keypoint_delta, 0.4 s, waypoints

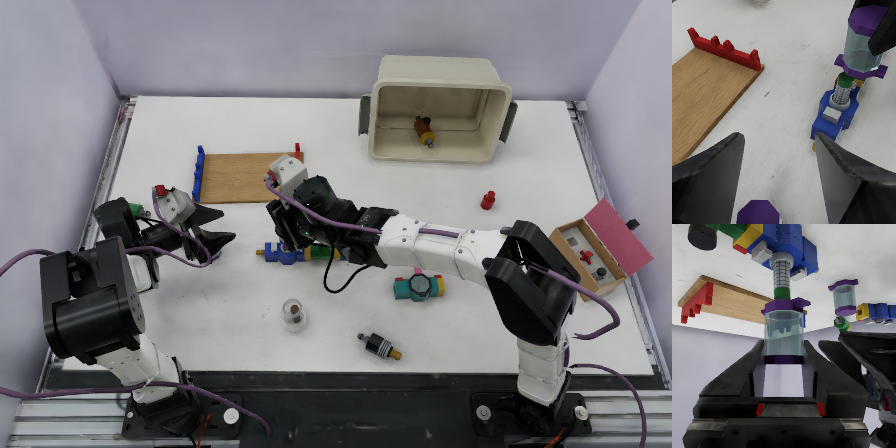R -85 818 503, -62 53 57, -69 -3 -72, 34. L -209 842 515, 84 9 53, 54 -1 -84, 51. Camera 954, 1 85 52, 100 -1 0

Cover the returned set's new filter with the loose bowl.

R494509500477491482524495531 L500500500502500496498500504
